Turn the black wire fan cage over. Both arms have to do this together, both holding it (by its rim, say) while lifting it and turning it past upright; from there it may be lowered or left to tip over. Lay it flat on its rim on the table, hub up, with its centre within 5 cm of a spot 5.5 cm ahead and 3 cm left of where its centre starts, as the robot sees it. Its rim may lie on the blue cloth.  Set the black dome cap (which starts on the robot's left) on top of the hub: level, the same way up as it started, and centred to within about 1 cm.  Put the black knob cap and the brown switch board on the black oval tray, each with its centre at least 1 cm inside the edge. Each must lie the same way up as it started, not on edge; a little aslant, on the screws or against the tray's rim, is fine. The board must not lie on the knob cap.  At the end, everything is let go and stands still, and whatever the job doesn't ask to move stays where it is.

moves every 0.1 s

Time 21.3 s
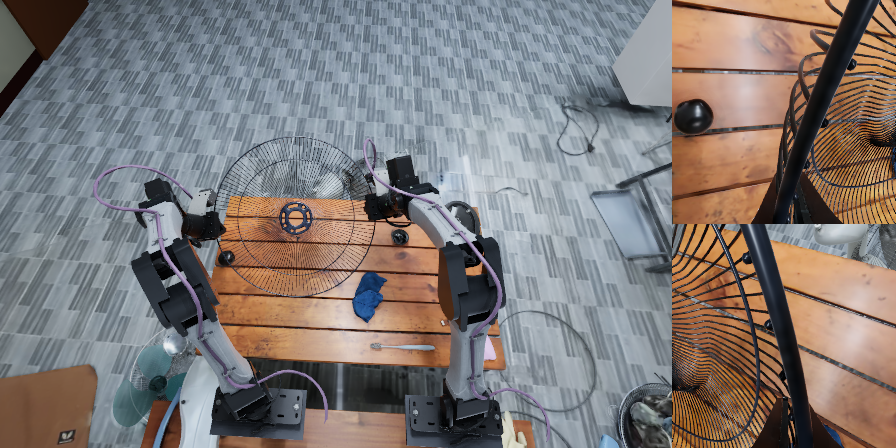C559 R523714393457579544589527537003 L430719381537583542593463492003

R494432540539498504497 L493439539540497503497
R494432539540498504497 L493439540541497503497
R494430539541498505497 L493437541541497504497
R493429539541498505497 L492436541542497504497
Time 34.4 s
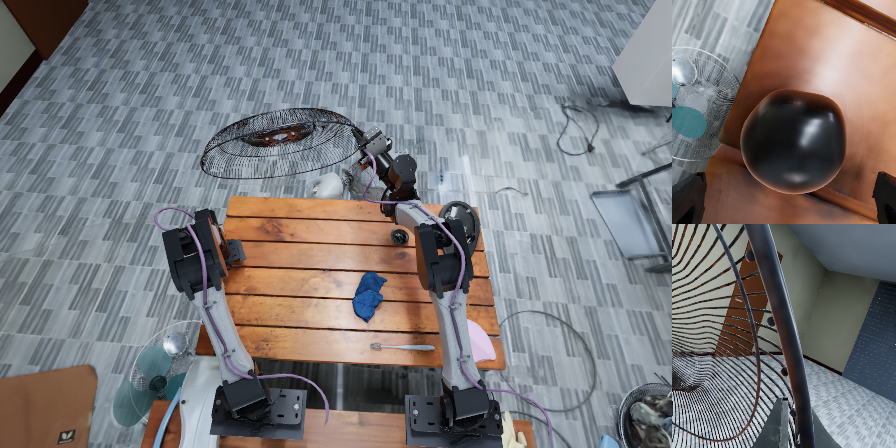C559 R515682433443472577581468549003 L417773383490597522593501538081

R503479496506501503497 L496507514
R503479496506501503497 L496505513503500501500
R503479496507501503497 L496504513503500501500
R503479496507501502497 L496505512
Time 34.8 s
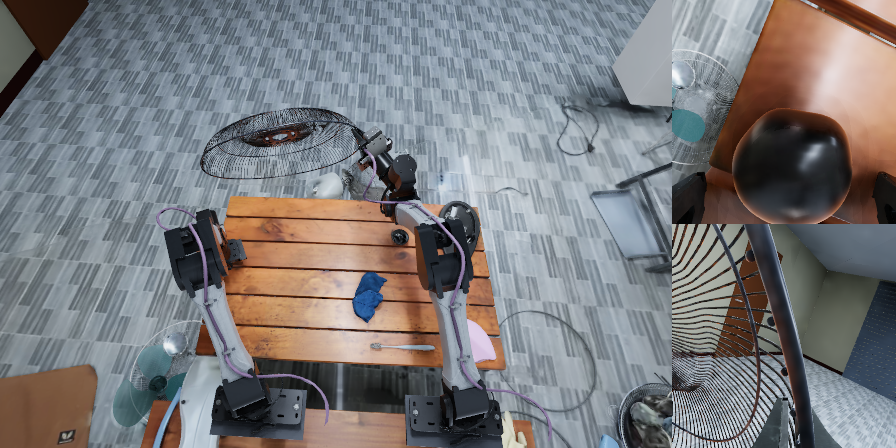C559 R515682433443472577581469549003 L416776385490597523593501537081

R504479496507501502497 L496506511
R503480496506501502497 L497507508
R503480496506501502497 L498506505
R503480496506501502497 L499506503
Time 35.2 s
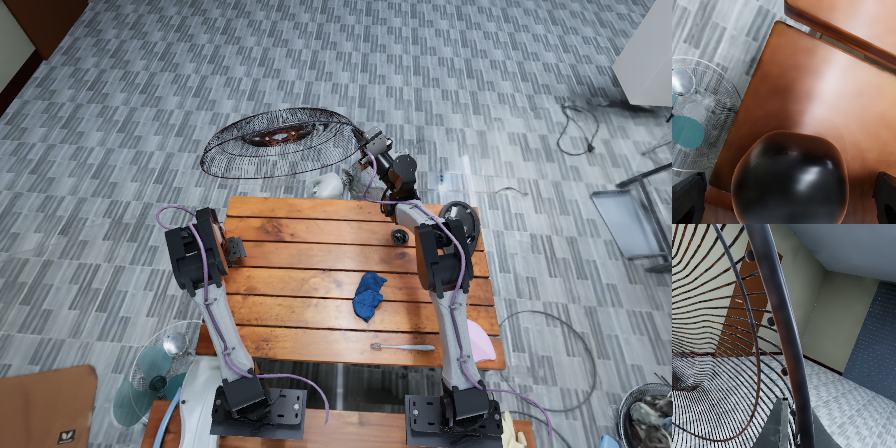C559 R515682433443472577581469549003 L416776387490596525593501537081

R503480496506501502497 L499506502
R503480496506501502497 L499506502
R503480496506501502497 L499506501
R503482497505501502497 L499506501
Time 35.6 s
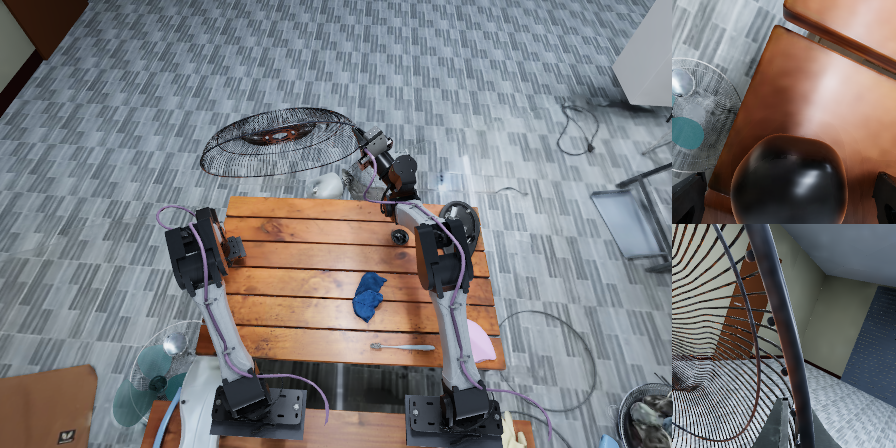C559 R515681432443470577582468548003 L416776387490596525593500537081

R503485498504501502497 L499506500
R502487498503501502497 L500506500
R502488499503501501497 L500506500
R502489499 L500506499
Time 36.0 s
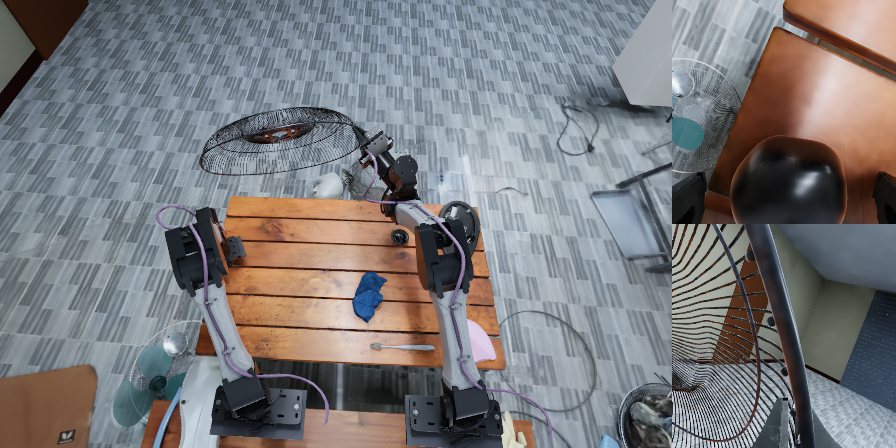C559 R516679432443468576582468547003 L416776387490596525593500537081

R502490500 L500506499
R502490500 L500506499
R502490500 L500504499499500501500
R502490500 L499502499499500502500
R501490500 L500502499499500502460
R501490499 L500502500499500502460
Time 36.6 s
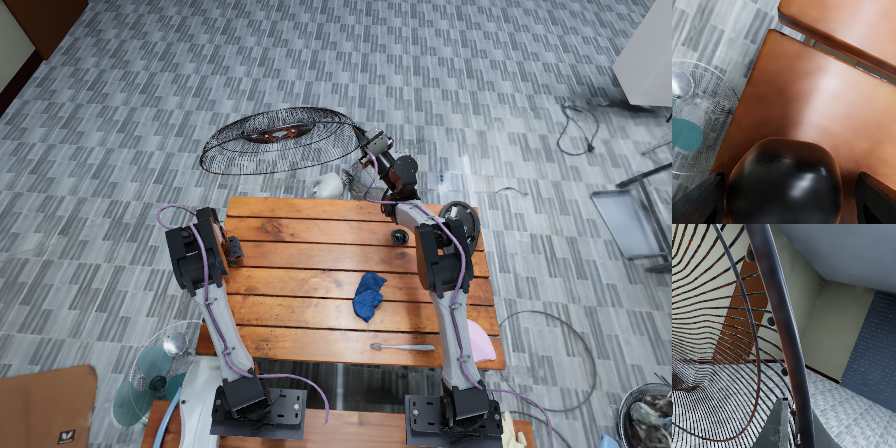C559 R516679432443468576582468547003 L416776388489596526593500537056

R501491499 L499502498498499502460
R501491499 L498502496498499501460
R501491500 L498502496498499501460
R501491500 L498502496498499501460
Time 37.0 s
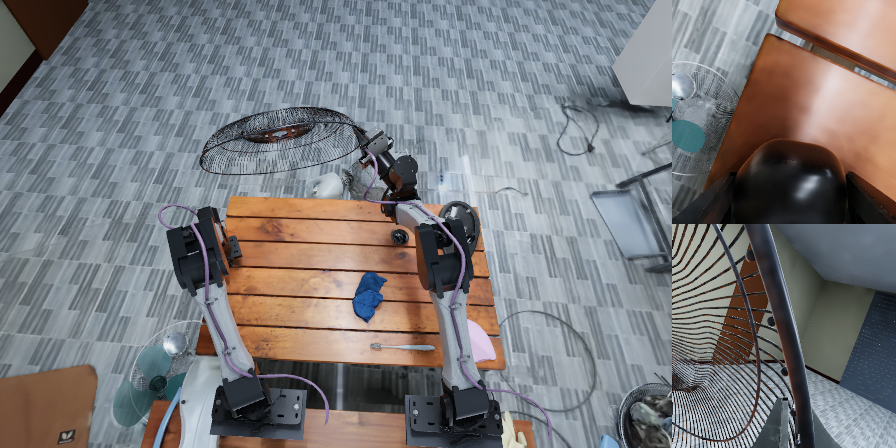C559 R516679432443468576582468547003 L416776388489596526593501537050

R501491500 L499488494
R501491500 L500473492498498500490
R501491500 L500459490498497500490
R494490492504503496497 L501447484499496500490
R487491485506504492497 L500438484502496501490
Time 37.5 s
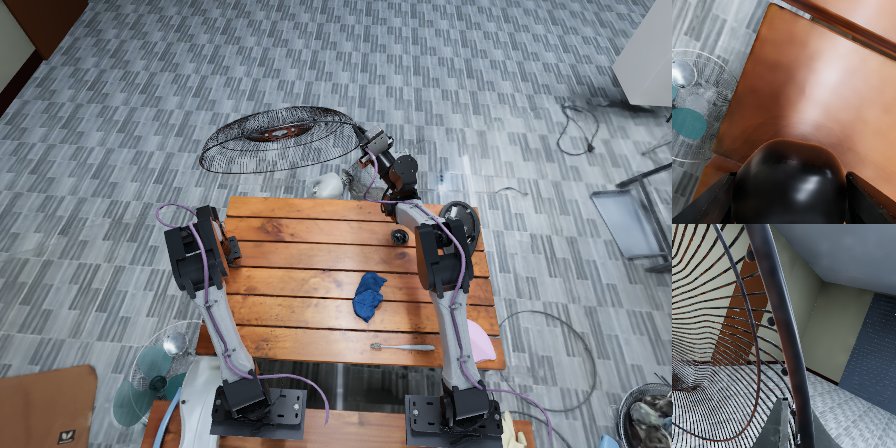C559 R516679432444467576582467547003 L417772385490597522593501537050

R481491479508505488497 L500436483503495502490
R476491475510506485497 L501443477503495502490
R470490471511505483497 L503451470502495501490
R469491470511505483497 L504457464501495501490
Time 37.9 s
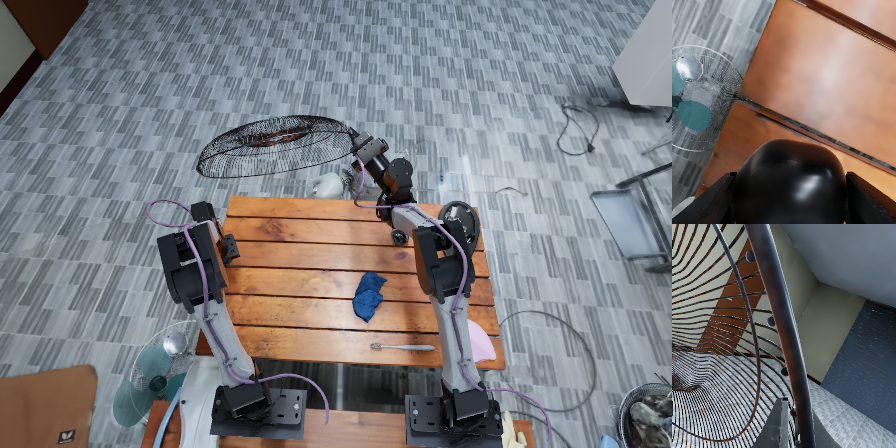C559 R511677427444469577579454539003 L420756377489597523592501539050

R471493471511505482497 L504461462501495501490
R474494472511506482497 L502462462502494501490
R477495474511506482497 L502464461503494501490
R478497474511507482497 L502467460503494501490
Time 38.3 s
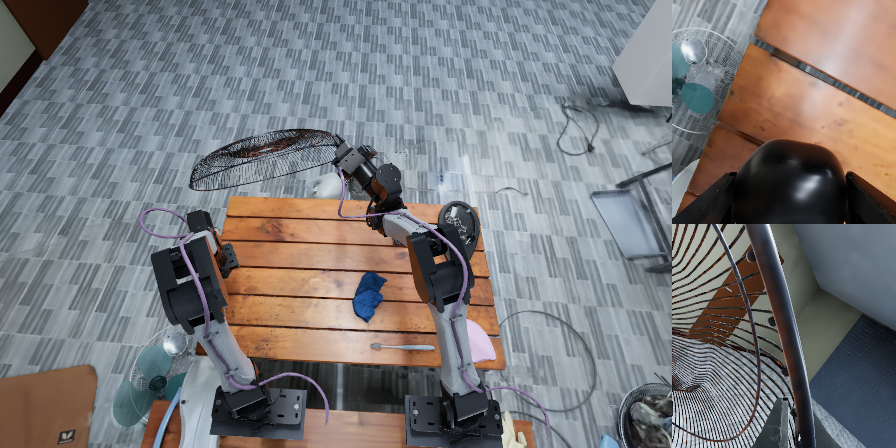C559 R503675419442471576573439532003 L423749364489597522591501541050

R477499474511507481497 L504469459503495501490
R476500473511506481497 L505471460503495501490
R475501473511506481497 L506473459503495501490
R475501472511505481497 L506474459503495501490
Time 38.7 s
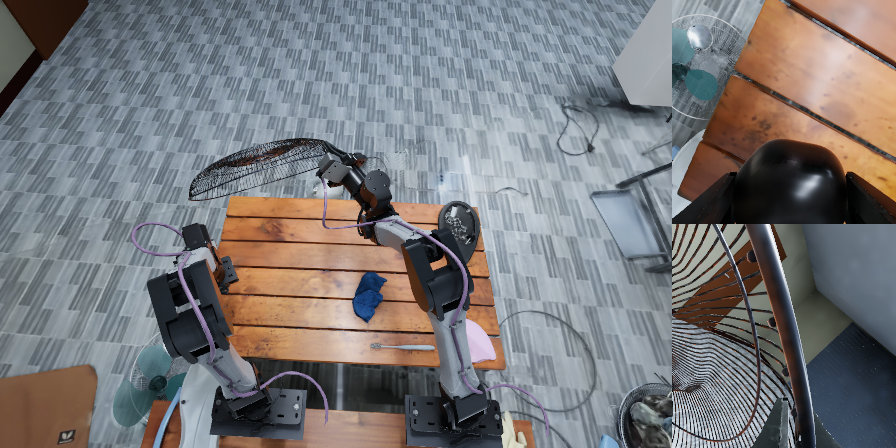C559 R497675414442473577565428524003 L425743353488597522590501544050

R475500471512505481497 L506476458502495500490
R476500471512505480497 L506476457502496500490
R476499470513505480497 L507477456502496500490
R476498470514505480497 L509478455501497500490
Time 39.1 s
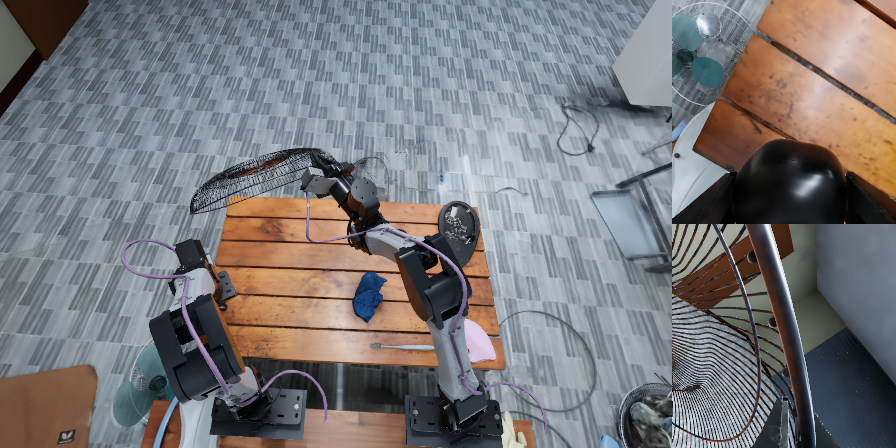C559 R489677407442478578553416515003 L427736338486596523588501548050

R473501466515505478497 L508484469
R470503463517505476497 L505490482
R468508461518506474497 L503496492
R467511461519506473497 L502497494
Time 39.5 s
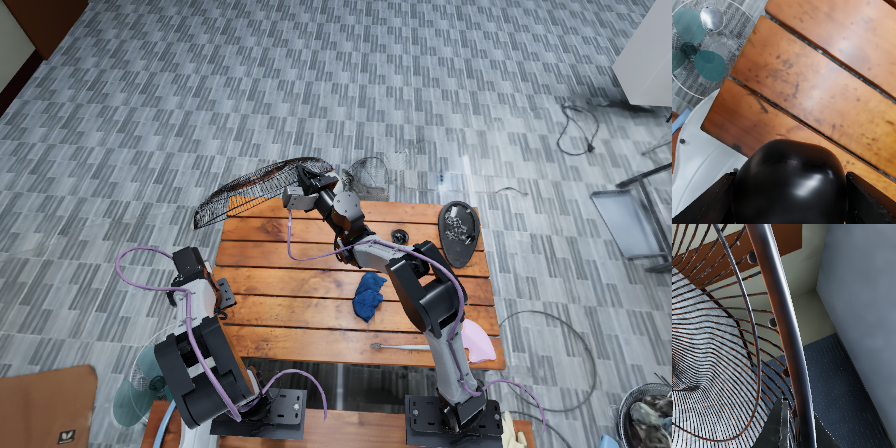C559 R480681398442482580536407505003 L428734333486596523587501549050

R470517463520506472497 L501497495
R475518466521506473497 L501496495
R485511476518504479497 L501496496
R491512482516502486497 L501496496
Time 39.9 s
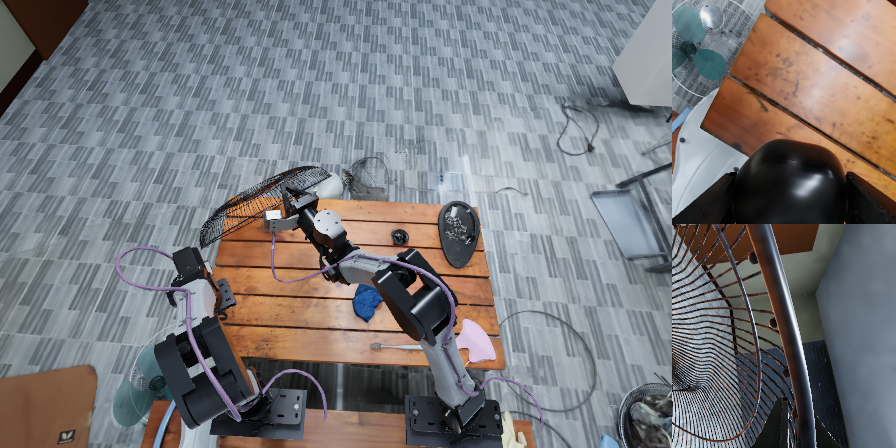C559 R473686391442485580518402495003 L428734333486596523587501549050

R493519485512500489497 L501496496
R493525485510499491497 L501496496
R491527486509498492497 L501496496
R490529487506497492497 L500496497
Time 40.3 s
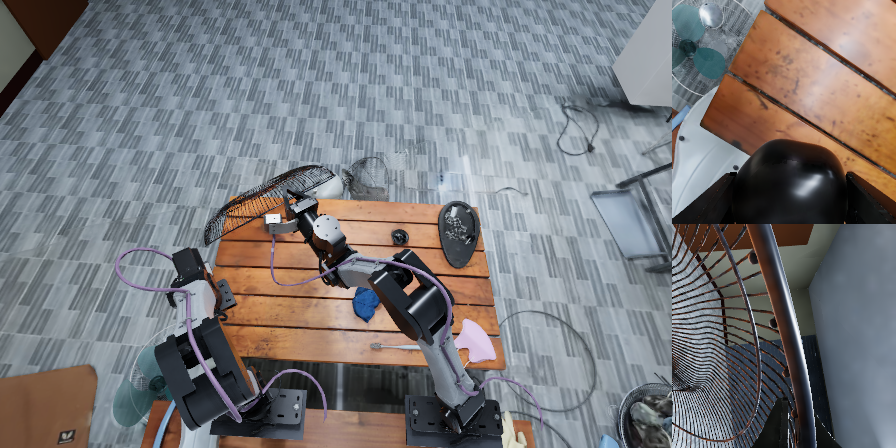C559 R473687390446483582515402489003 L428734332487596523587501549050

R488531487504496490497 L500496499
R488532487502495489497 L500498500
R489532487502495489497
R489535488501495488497
R489538488501494487497
R489541488500494487497
R488543488499494486497
R489543488499494486497
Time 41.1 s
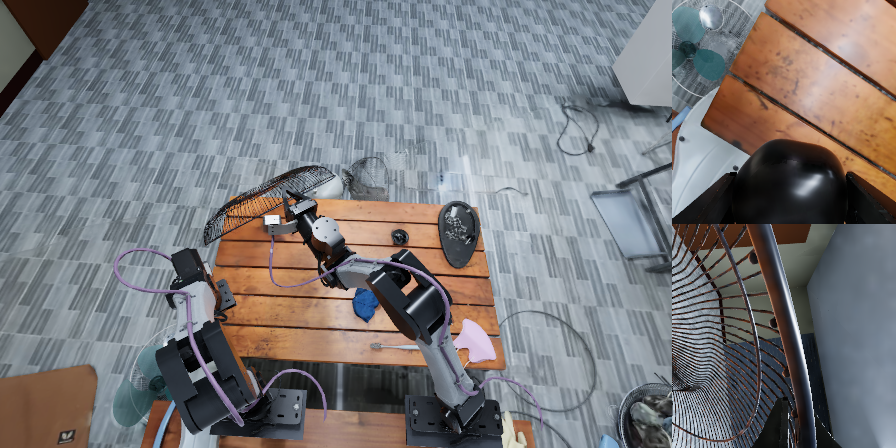C559 R473687390447482583515402488003 L428733332486596523587500549050

R489543488499494486497
R488543488499494486497
R489543488499494486497
R489543488499494486497
R489543488499494486497
R488543488499494486497
R488543488499494486497
R490541490499495487497
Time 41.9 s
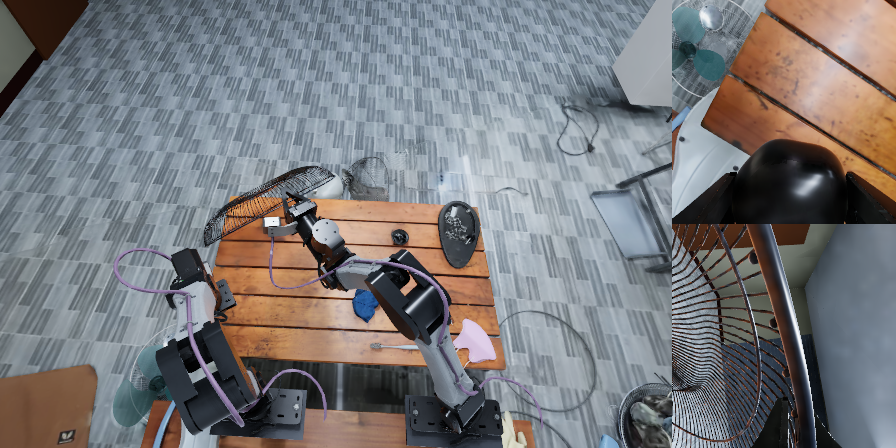C559 R473688389446481582515402487003 L428733332486596523587500549050

R491540492498495487497
R491540492497496487497
R491540493497496487497
R491540493497496487497
R491540492497495487497
R491540492497495487497
R491539492497495487497
R491540493497496487497
R491540493497496487497
R491540493497496487497
R491539493497495487497
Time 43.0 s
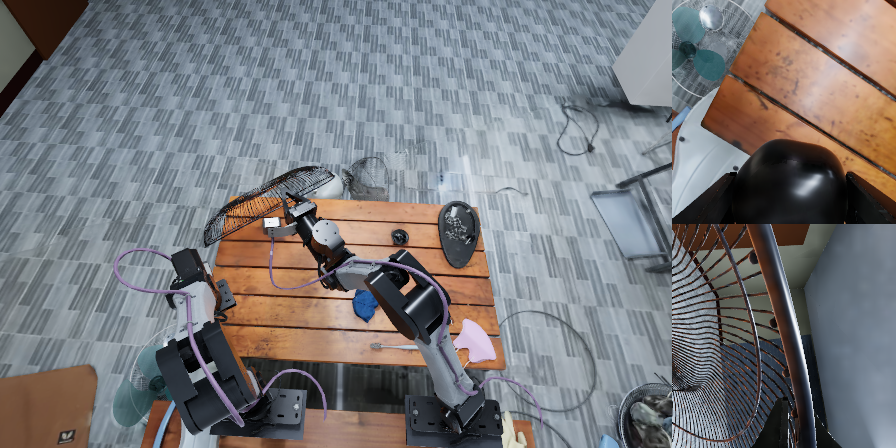C559 R473688389446481582515402487003 L428733332486596523587500549050

R491540493497495487497
R492538493497496487497
R493538494496497488497
R493537495496497488497
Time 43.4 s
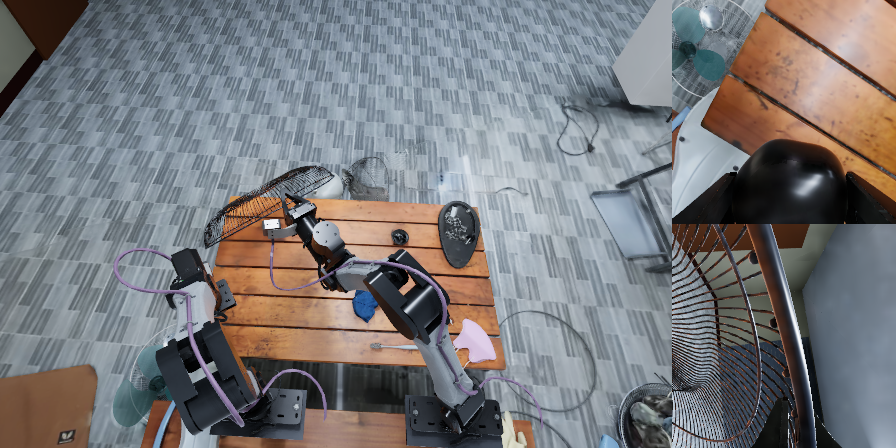C559 R472688388445480581514402486003 L428733332486596523587500549050

R493537495496497488497
R493537495496497488497
R501536485493497487514
R509534475490496486506
R515543468484496482510
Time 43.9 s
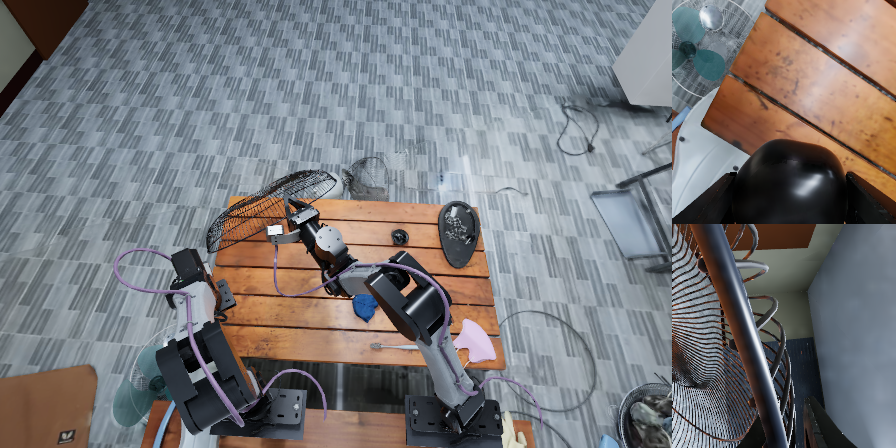C559 R475693385444485582511401490011 L428733332486596523587500549050

R517542466481496480500
R510531475486496483505
R510536475485497483513
R512546473483497481512
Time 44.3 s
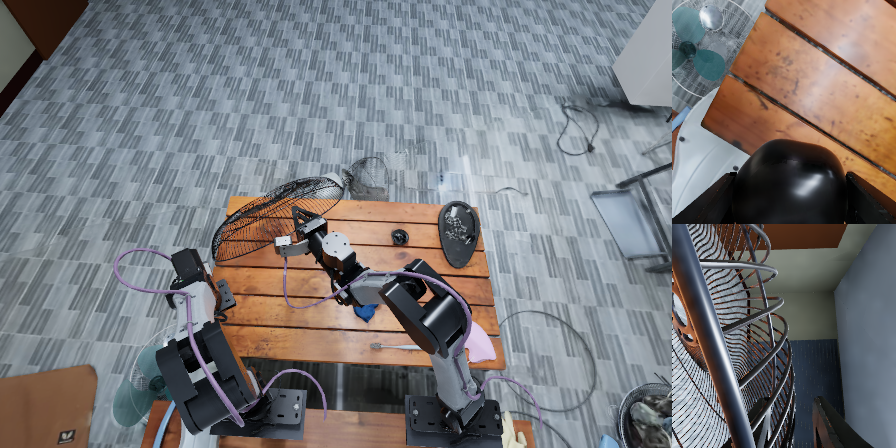C559 R480696378443498582503400500024 L428733332486596523587500549050

R513553471481496480506
R514559470479496478517
R515560471479496478517
R514559472479496479509
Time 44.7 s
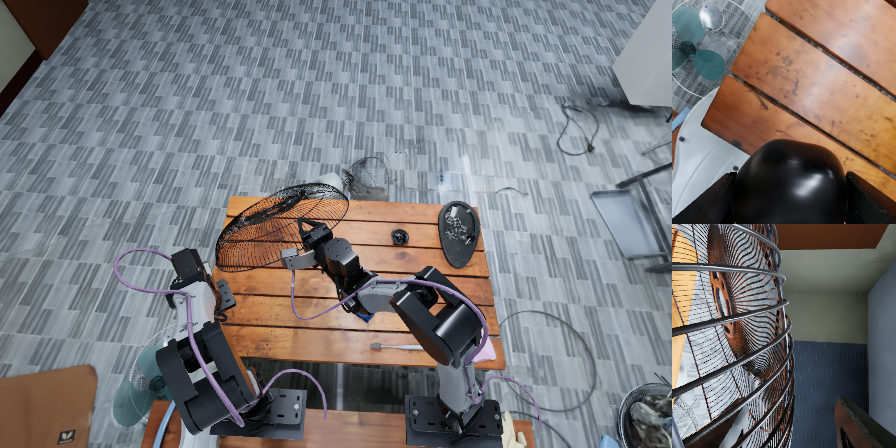C559 R484705372443515581493401513043 L428733332486596523587500549050

R515566471479496479518
R516569470478496479518
R517569470479496480510
R517570470480496480519
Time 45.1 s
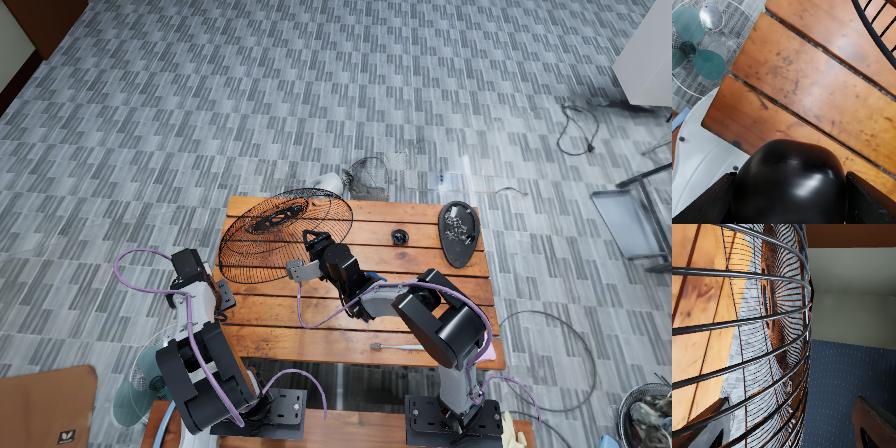C559 R487716367446531578483405526065 L428733332486596523587500549050

R517570469481496481519
R517573469481495481510
R518579468483495482510
R517571472485495484510
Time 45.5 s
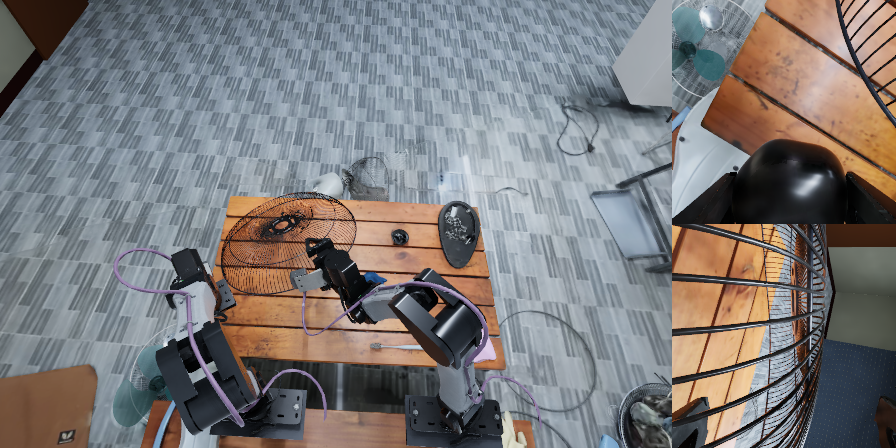C559 R490726363448541575477409534086 L428733332486596523587500549050

R518573470486496485505
R516566471489496488500
R516567472491495490500
R516569471492495491500
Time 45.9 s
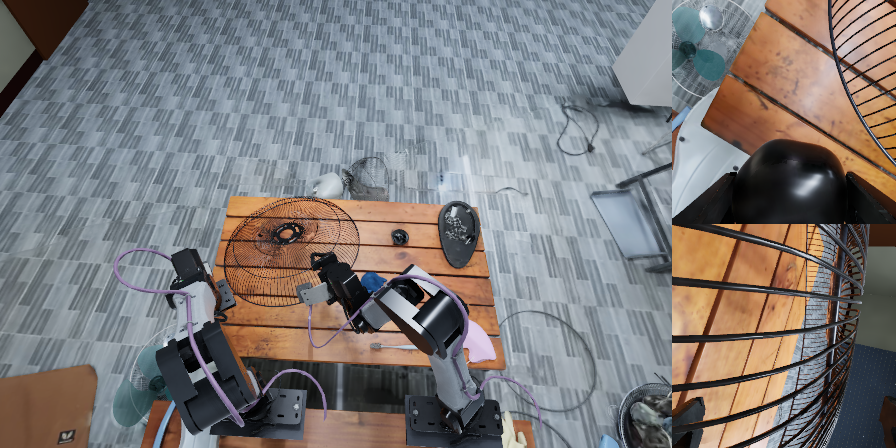C559 R493740359450548572473412539089 L428733332486596523587500549050

R516565473493496491500
R513551476494496492500
R511542479495495493500
R510537480496496494500
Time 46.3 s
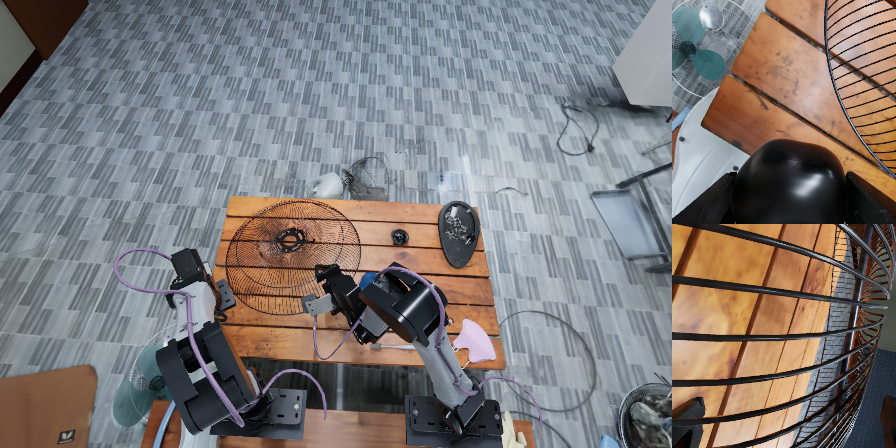C559 R495750356450548572473412540089 L428733332486596523587500549050

R511539480496496493500
R512540479495496492500
R512537479494496491500
R512535480494496491500
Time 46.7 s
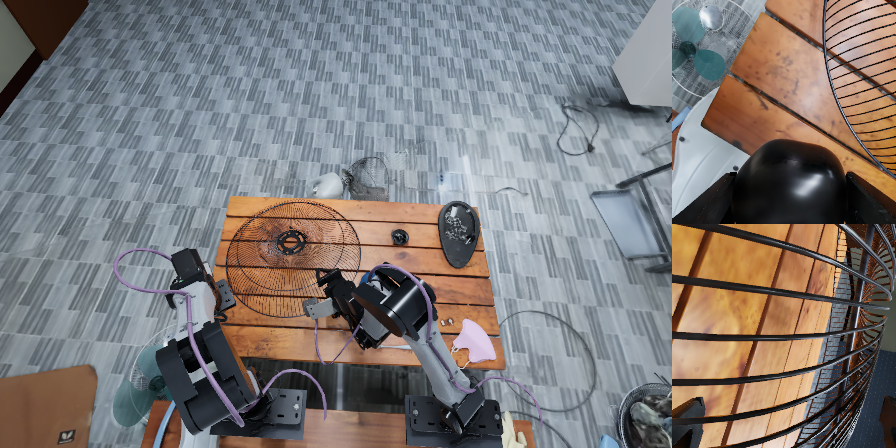C559 R495754355449546573475411538089 L428733332486596523587500549050

R513535480494496491500
R513537479493496490500
R514537479493496490500
R513535479493496490500
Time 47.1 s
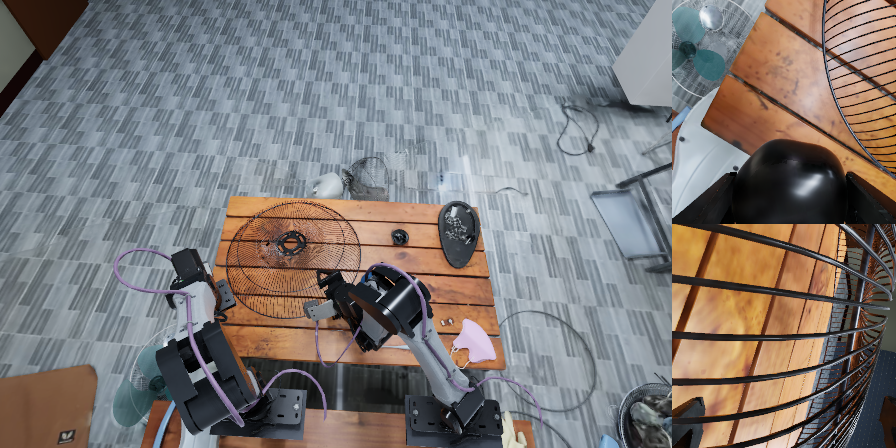C559 R496755355448544573475410537089 L428733332486596523587500549050

R513533479493496490500
R513532480492496489500
R513531480492496489500
R513532480492496489500
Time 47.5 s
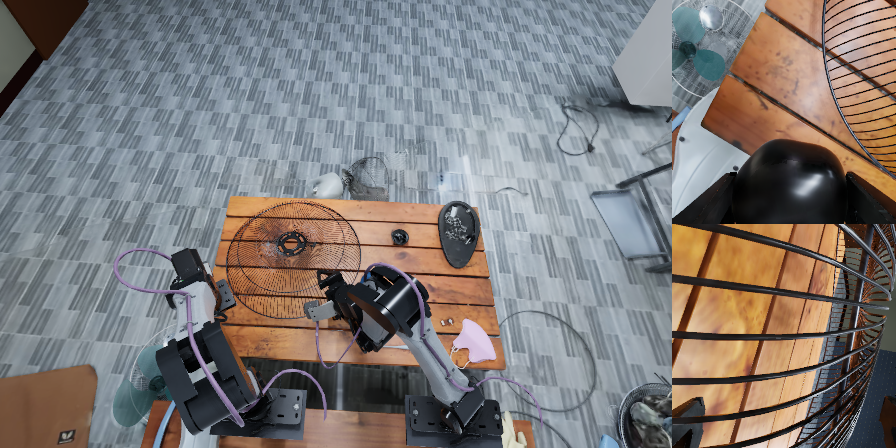C559 R496756355448543573476410536089 L428733332486596523587500549050

R513532480492496489500
R513532480492496489500
R513532480492496489500
R512531480492496489500
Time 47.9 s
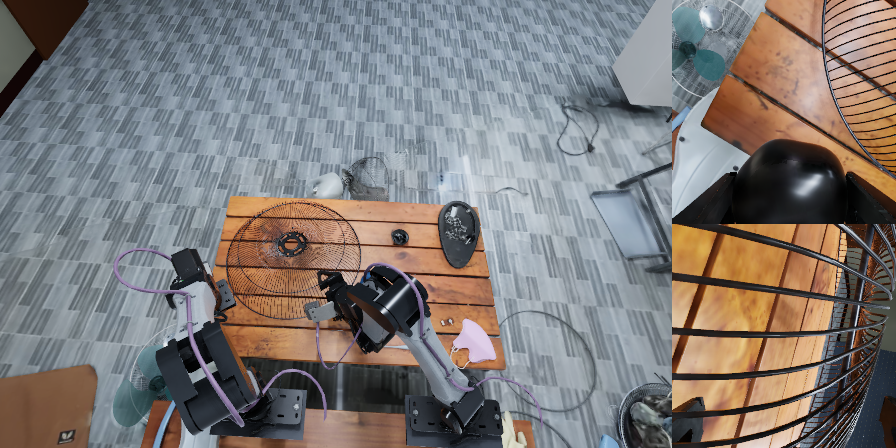C559 R496757354448544573475410537089 L428733332486596523587500549050

R511529482492496489500
R509525484493496490500
R509524484493496490500
R509524484493496490500
R509524484493496490500
R509524484493496490500
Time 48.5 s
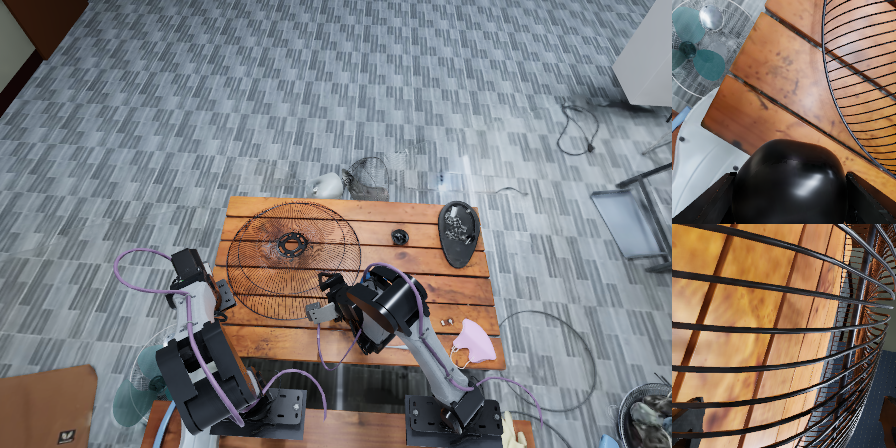C559 R497758354449545573475411538089 L428733332486596523587500549050

R509524484493496490500
R508523486494497491500
R506518489495497493500
R504513493496498495500
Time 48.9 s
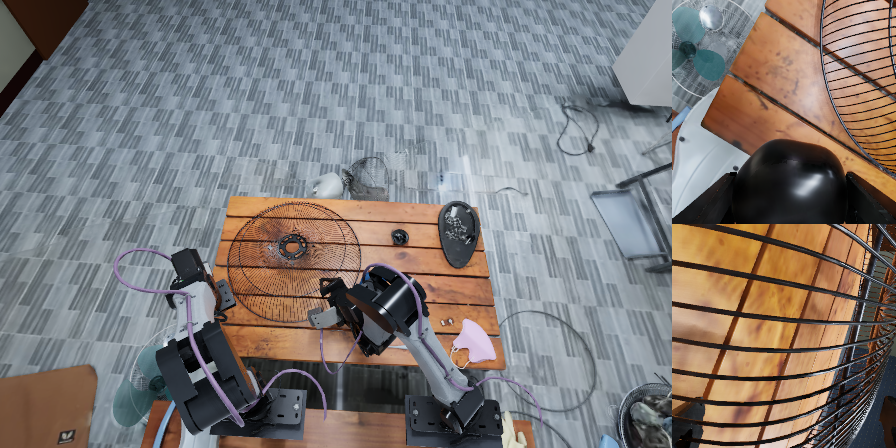C559 R498761351450551570469414540089 L428733332486596523587500549050

R503509495497499497500
R503507496498499497500
R503506497
R503506497
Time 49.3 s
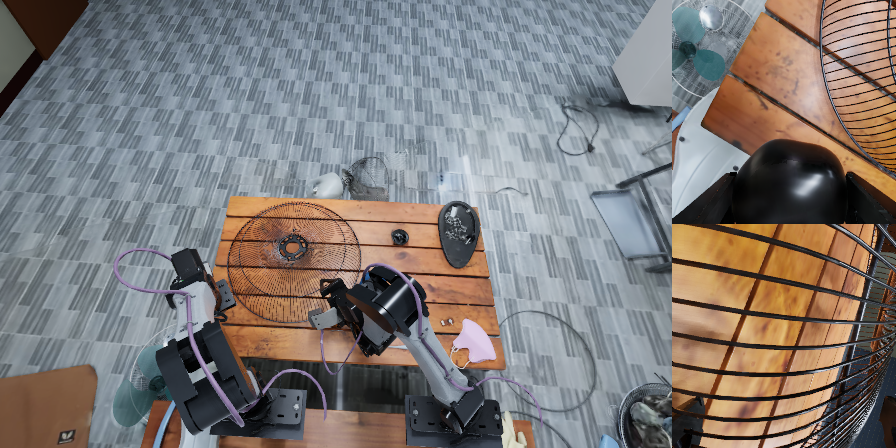C559 R499762351450552570468414541089 L428733332486596523587500549050

R502506497
R502506497
R502506497
R511506486
R519506475
R527503466495500496500
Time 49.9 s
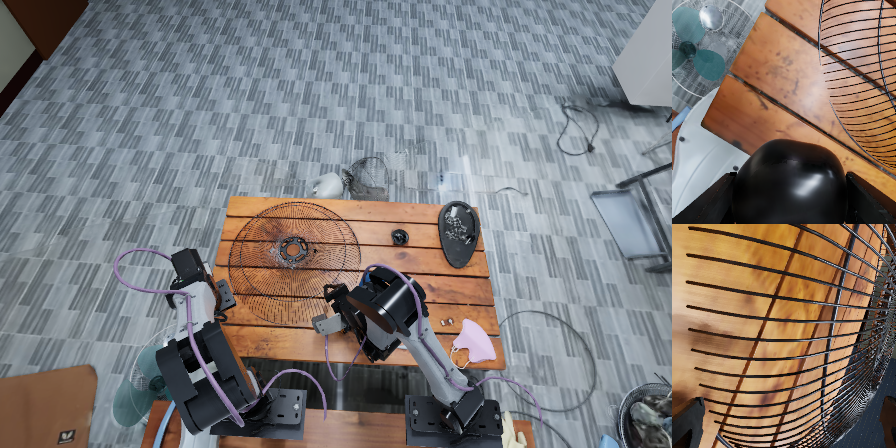C559 R503764345451554568465416542089 L428733332486596523587500549050

R526497466494500496500
R517495479495500497500
R512489485492501495500
R512489485487502492500
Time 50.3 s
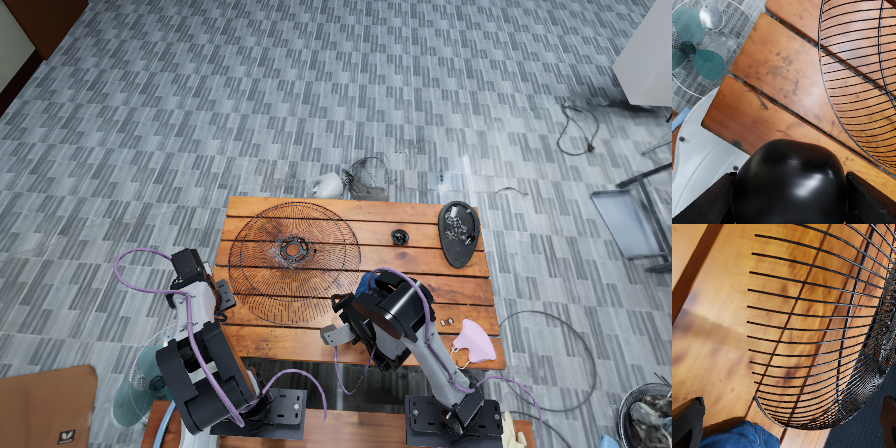C559 R508760339452558565462419545089 L428733332486596523587500549050

R521485492482506493500
R529486499479510495500
R532498500478510495500
R537507506476512496500 L510500508500503500490
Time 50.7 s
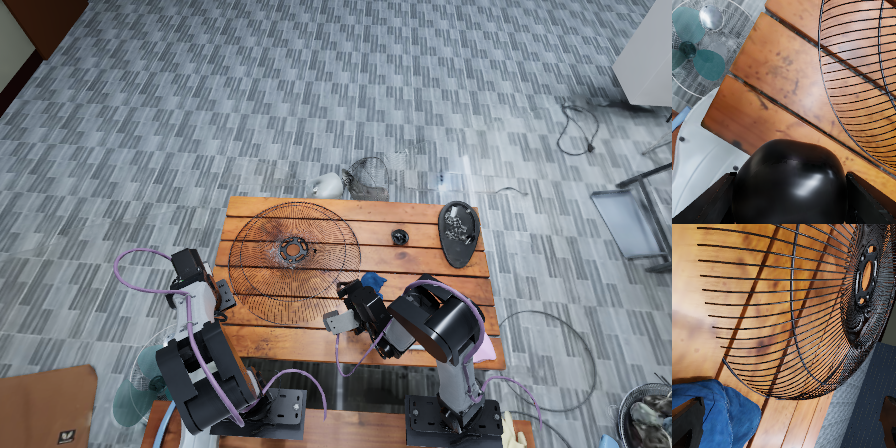C559 R512749342456563564467423554089 L428733332486596523587500549050

R535509509475511498500 L519501517500507500490
R531507508477510499500 L521501520500508500490
R529503512477510501500 L522501525500508500490
R528503512477510503500 L521500529501507501490
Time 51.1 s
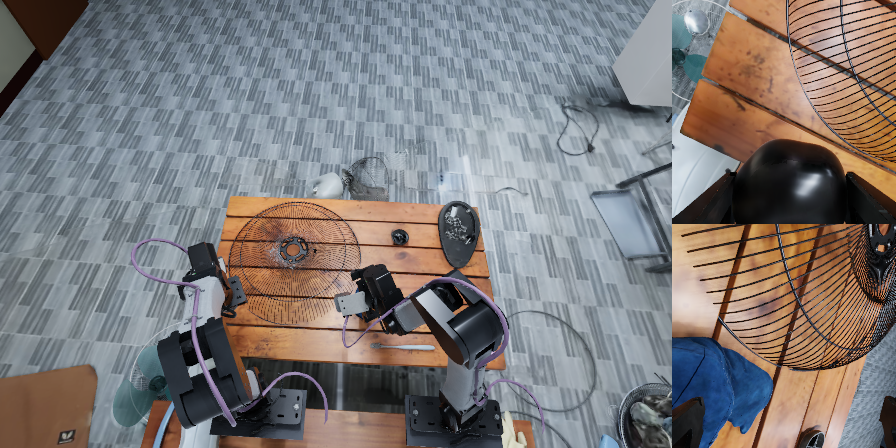C559 R521748350463572559475431568089 L436734337490597523592500539050

R525505510478509503500 L518498529502506501490
R527505511478511504500 L519498530502507501490
R526506512477511504500 L519499530501507501490
R523507509478510504500 L517499528501506501490
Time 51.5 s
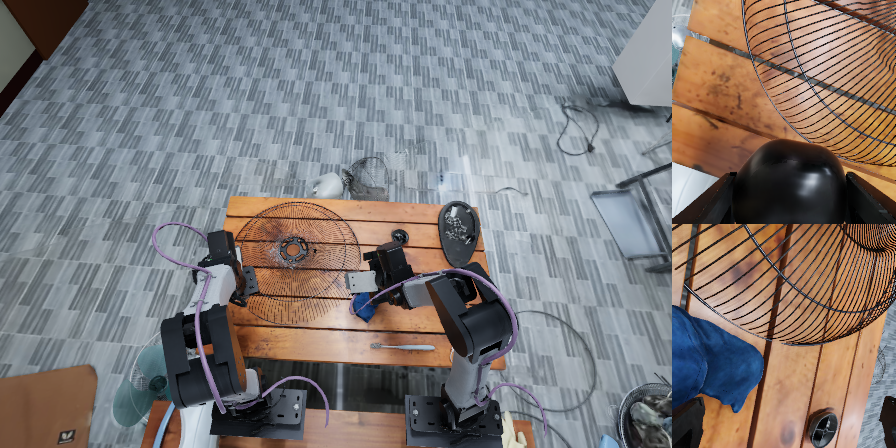C559 R528745360466576555487438578089 L444734344493597525596499529050

R526510512477511504500 L520500530502507501490
R527516508474511504500 L521501530502507501490
R525518504475510504500 L519501528501506501490
R526516506475511505500 L520501530501507501490
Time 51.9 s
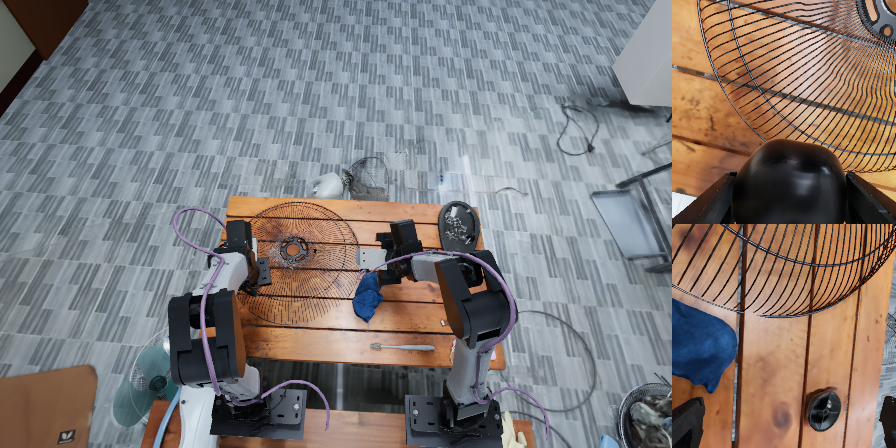C559 R536744370468581549499448585089 L451735351496597526598499520050

R526516507474511506500 L521501531501507501490
R522516505476511506500 L520502528501507502490
R524516506475512506500 L522504529501508501490
R523517504474512507500 L522505529501508501490
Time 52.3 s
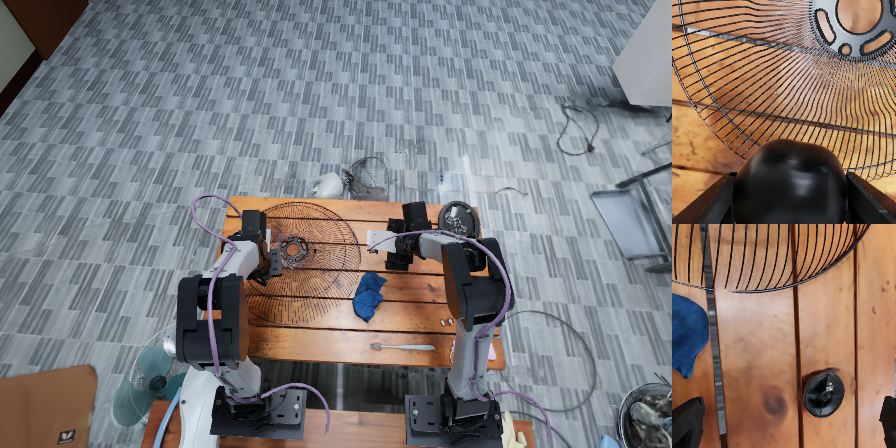C559 R543745380469585542510459590089 L458736358498597526599499510050

R520517503475511507500 L519504528501507501490
R522518504475512507500 L521506529502508501490
R521519500474512507500 L520507527501509501490
R518518500475511507500 L520508527501509501490
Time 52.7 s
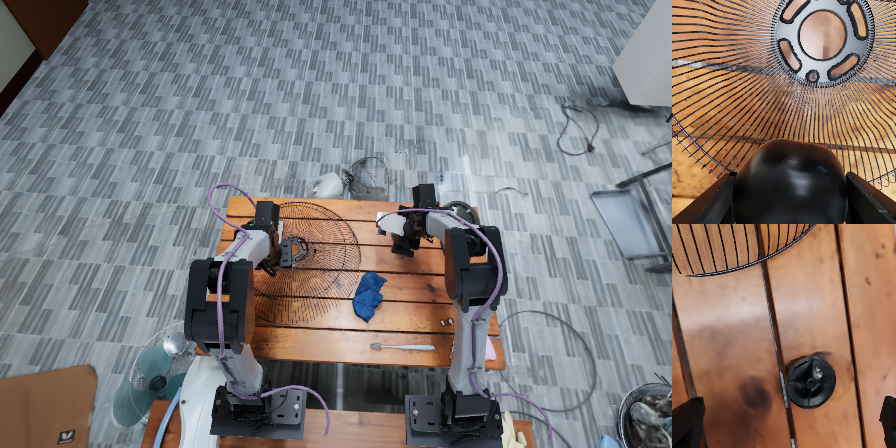C559 R550748390469588536522470593089 L464738366500596526600499503050

R513516491478509506500 L515506521501507501490
R510517485479508506500 L512506518501506501490
R507518484480507506500 L510507516501506501490
R506518487482507506500 L510509516501506501490
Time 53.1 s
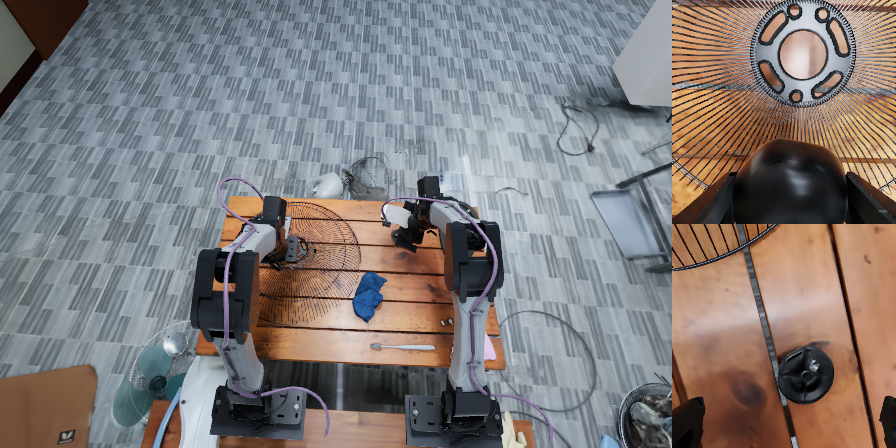C559 R552750393469590530528478593089 L467739369501596527600500498050

R507518487483507505500 L509509514501506501490
R507515486483506505500 L508508513501505501490
R506513487484506505500 L508506513501504501490
R505513487485505505500 L509506514501504500490
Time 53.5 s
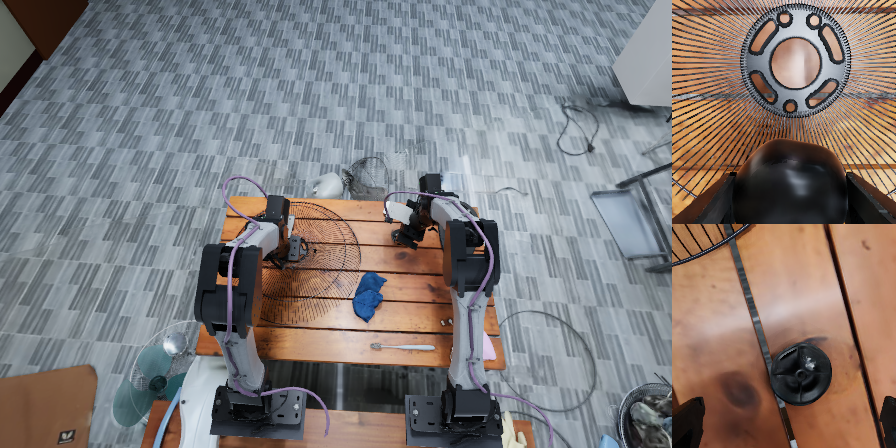C559 R554752396469591527533484593089 L469741371501596527600500494050

R505513485485505505500 L509506513501504500490
R505514484485505505500 L508507512500504500490
R503512483486504504500 L507506509500504500490
R502510481487504504500 L506505508500503500490
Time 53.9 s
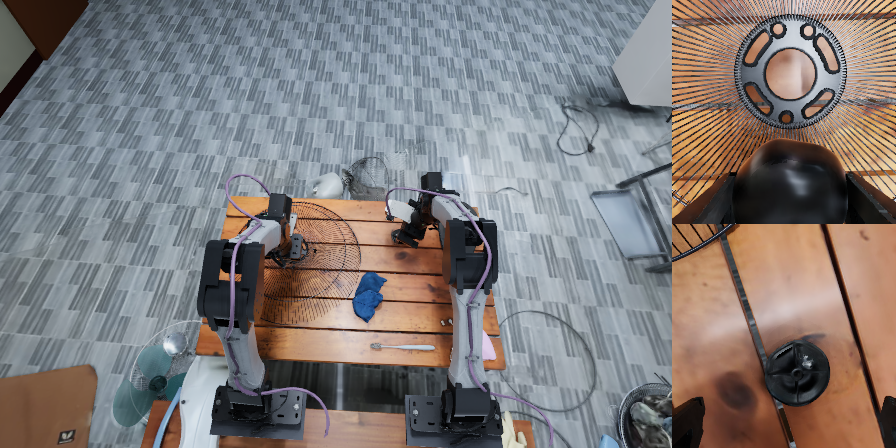C559 R555754397468592524535488593089 L470742374502596527600500492050

R501508480488503504500 L506504506
R501508481489503504500 L506503506
R501507481489502504500 L506503505
R501508481489502503500 L505504505
R502508481489502503500 L505504505
R502507482489502503500 L505504505
R502507482490502503500 L505504505
